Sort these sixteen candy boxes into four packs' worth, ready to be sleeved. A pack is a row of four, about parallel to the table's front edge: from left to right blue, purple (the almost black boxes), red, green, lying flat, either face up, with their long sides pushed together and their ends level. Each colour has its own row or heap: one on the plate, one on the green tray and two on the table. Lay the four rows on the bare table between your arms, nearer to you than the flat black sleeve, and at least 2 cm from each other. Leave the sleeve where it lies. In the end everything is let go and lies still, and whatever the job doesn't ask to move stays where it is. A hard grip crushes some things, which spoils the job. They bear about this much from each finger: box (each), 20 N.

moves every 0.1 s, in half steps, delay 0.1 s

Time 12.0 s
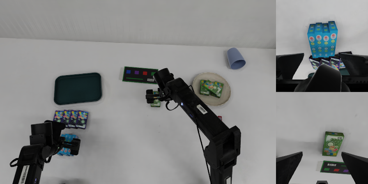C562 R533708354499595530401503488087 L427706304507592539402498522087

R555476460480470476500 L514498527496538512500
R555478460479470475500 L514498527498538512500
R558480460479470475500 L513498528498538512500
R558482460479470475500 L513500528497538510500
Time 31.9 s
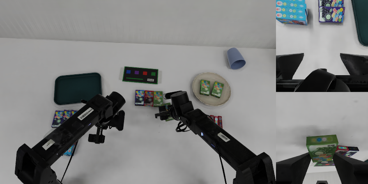C562 R533710341478583552403489478046 L454702317465593514507488599087

R464504484506524499500 L434496452506500533500
R473506489503522500500 L432498450506498533500
R479506491503522500500 L437498454508498532500
R491500498503516500500 L457496470505500522500
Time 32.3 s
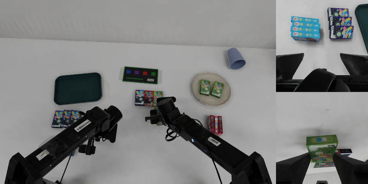C562 R526712337484583554401488489046 L443702308448584516509487599087

R496500499504514498500 L462496474505500519500
R497500500504514498500 L462498474505500519500
R493500499503512497500 L460498473505500519500
R499500502501510498500 L465498480505502517500
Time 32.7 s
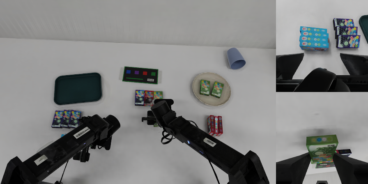C562 R524712336488582555401488496046 L437703303440578517509486599087

R500500503504510498500 L473498483503502515500
R502500501504508498500 L477498487504502514500
R499500502503508497500 L479498488503502513500
R500500503503508497500 L478498490503502513500
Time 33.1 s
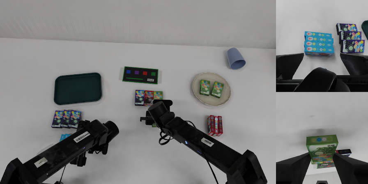C562 R523713336490582556401488500046 L434704300436574518510485598087

R502500501503506497500 L478498490503502513500
R502500501504506498500 L480498489504502511500
R502498504504506498500 L483496492504502511500
R502498504 L487494497504502508500
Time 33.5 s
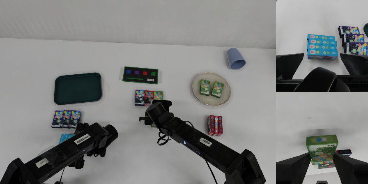C562 R523713335492582556401488502046 L432705299433572518511485598087

R505498504 L490492500502502507500
R505498504 L491492498
R502498504 L491492498
L490492500
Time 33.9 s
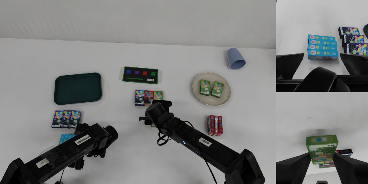C562 R523713336493582557401489503046 L432705299432571519511484598087

L493496499
L496498499
L497498497
hold
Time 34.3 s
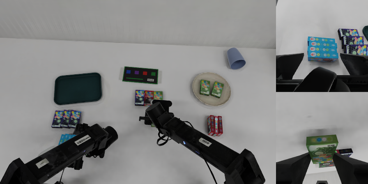C562 R523713336493582557401489504046 L431704299431569520512484598087

hold
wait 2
R500512500 L499512504
R500522500 L497522507
R501528498 L499520517
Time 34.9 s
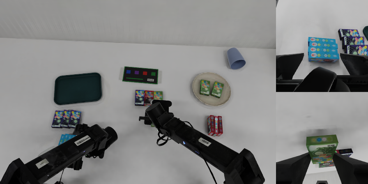C562 R523714336493581558401489504046 L431706299430569519512484598087

R502526501 L502510522
R502520501 L505508519
R503516500 L504510514500500497500
R503508500500500500514 L504520508494500498500
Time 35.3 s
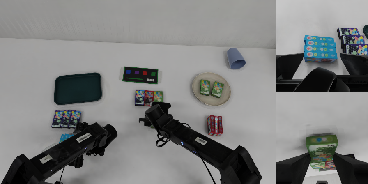C562 R523718336493581558401489504046 L430708301430569519512485598087

R503504500498500499513 L503528505490500500500
R503504500498500499508 L504536501483500499500
R503504500 L501540498480498499500
R503498500 L503532497481498498500
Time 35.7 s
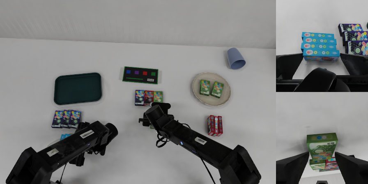C562 R523718336493581558401489504057 L430713302429569513512493599087

R504492498 L504522498486500499500
R504476498 L504512498491500498495
R504462498 L504508501497500497495
R519460495495492493531 L503504503498500496490
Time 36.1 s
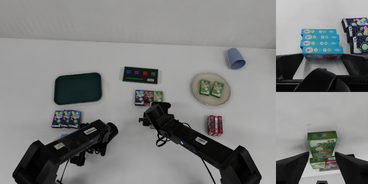C562 R523715336493582557401489504057 L430716301429570510512499599083

R539472490487484484531 L504504501497500497490
R551482485479478478518 L506500499497498497490
R551486482478474477500 L508494499498498499495
R549488481476472476500 L517482495498498486495
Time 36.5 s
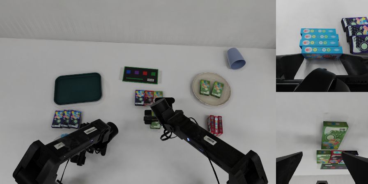C562 R531710335498587549400501494087 L431715302429570509512499599081

R551488482476472476500 L522472492496498473495
R552490480476472476500 L537472515495500468505
R553494479474472474500 L545480536494500469500
R550494479474472474500 L551490551495500465500
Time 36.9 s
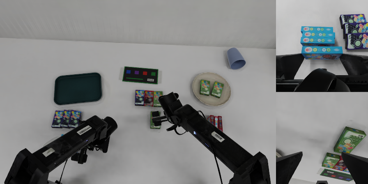C562 R541707333505593538404514478087 L437710305443582508510498599081

R550494479473472476500 L553494553495500462500
R553496479473472476500 L556498555496500461500
R553496479475472477500 L557498556496500461500
R553496479476472476500 L559500558494500459500
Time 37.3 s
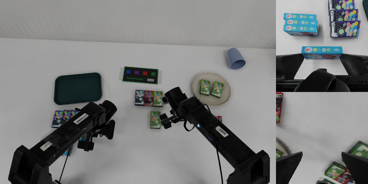C562 R550706331514596525412524460087 L446709315462593505509498600081

R555494480476472476500 L559500558495502458500
R556494481474472474500 L562502557498502458500
R556496481474474474500 L562502557498502458500
R555496480474474474500 L562502560497500456500
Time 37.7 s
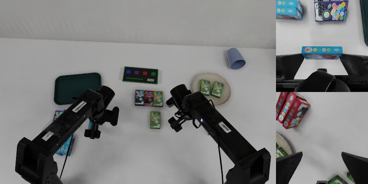C562 R560705329526595516424531443087 L456709325486599503508498600081

R555496480474474474500 L562502560497500456500
R556496481474474474500 L562502560498500458500
R556498481473474476500 L563502559498500458500
R555498480473474476500 L563502561498500458500
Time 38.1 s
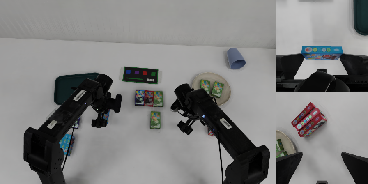C562 R570704327540591508439533428087 L466709336511599501506499600081

R555498480475474477500 L563502561498502455500
R549500481473474476500 L565502560498502455500
R543502481473474476500 L563502561500500456500
R534502484473474476500 L562502557498500458500
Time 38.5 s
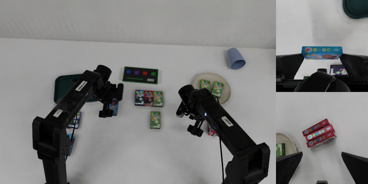C562 R579704325552585504457531415087 L476711347535594498505500600081

R528502484476478478500 L555502552499500460500
R520502485480484484500 L543502540500500469500
R516502487480486486500 L536500535500500472500
R511502486482486488500 L533500532501500473500
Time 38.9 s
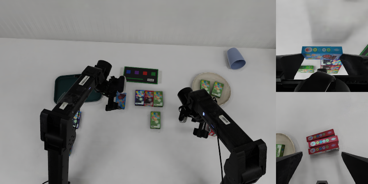C562 R583704324562578502471526408087 L484712355553585497505500600081

R510502488482486488500 L530500529500500474500
R507500488483488489500 L527500524500500477500
R504500488488492493500 L517498517501500483500
R504500488489494494500 L516500515500500484500
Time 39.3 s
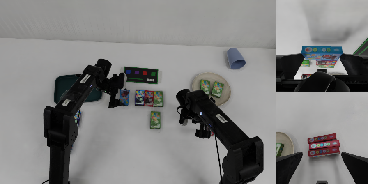C562 R584704324567574502478522405087 L487712357560580497504500600081

R506502487488494493500 L517500517500500484500
R506502487486492492500 L519502518499500482500
R506504487486492492500 L519500518501500480500
R507502488486492492500 L518500519501500480500
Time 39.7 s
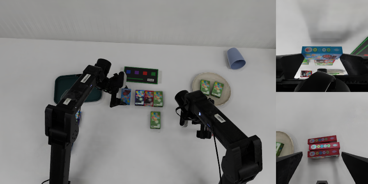C562 R585705324570571503483520403087 L489713359566575497504501600081

R504502488488494496500 L513500513500500487500
R502500488491496498500 L509498508501500493500
R502500488493498499500 L508496506501500493500
R500500490493500499500 L508496506501500493500
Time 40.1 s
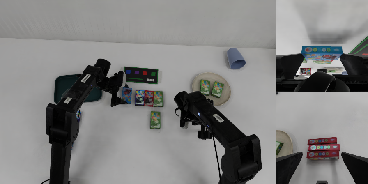C562 R585705324571570503486518403087 L489713360568573496504501600081

R500500490 L508496506502500494500
R502500491 L508496506502500494500
R499500494 L505498504
R498502496
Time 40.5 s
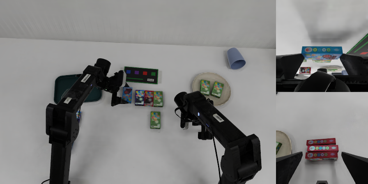C562 R586705323572570501486516402087 L490713361569572497504500600081

hold
hold
hold
hold
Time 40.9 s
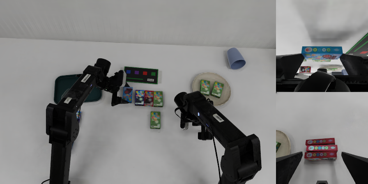C562 R586705322571570501486515402087 L490713361570571497504500600081

R503512503 L500514500
R505524507 L502524501
R506520515 L503530500
R505510522 L506528499
R505506519 L514520498
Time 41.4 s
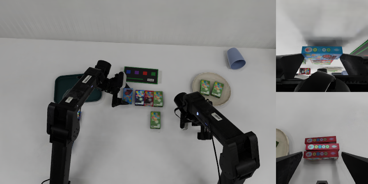C562 R586708324571570500486514402087 L491717361570571497504500600081

R504508511 L521514499
R503516505497500500500 L525508497
R503526505492500501500 L525506497
R503534503485500503500 L518502499
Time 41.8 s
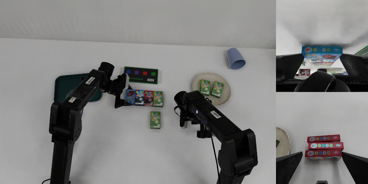C562 R586711325571570498486512402087 L495719361571571497504500600081

R502536501482500503500 L512502502
R500526500485500503500 L506502502500500503514
R503516497487500503500 L503502503500500503507
R503506497492500501495 L500502500500500503505
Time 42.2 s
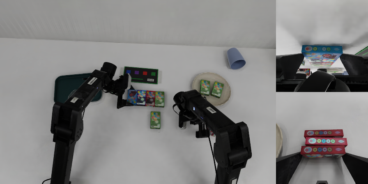C562 R586716325570571492486502401087 L496719361571571497504501600086

R504502498496500499495
R501502498498500499490 L498496499
R503500500500502500490 L498492499
R500494500500502500492 L500476500
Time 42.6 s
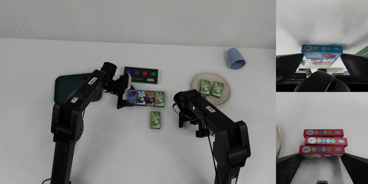C562 R586717325570571491486500401081 L496719361571571496504501600087

R497490500500500500495 L499460502
R486480499501500511495 L476462488504500508500
R478470498503498525505 L452468474505500517500
R455468502504498534500 L434480470505500522500
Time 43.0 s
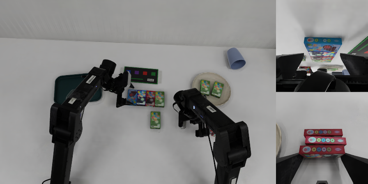C562 R584714325565576491486500401081 L493712359568573497504500600087

R438476504504498534500 L430490469506500525500
R425488504501496537500 L431494468507502526500
R422490504501496540500 L431492468507502526500
R424490505505498542500 L431492468507502526500
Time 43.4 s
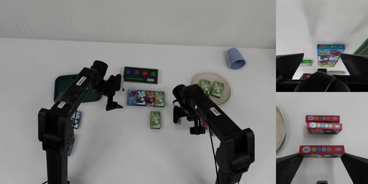C562 R571711327546589493488498401081 L481710353557582500503498600087

R421492506503498544500 L430494466504502527500
R418492509505498545500 L430496466504502527500
R417494510508496545500 L428496465504502527500
R417494510508496545500 L429496463507502526500
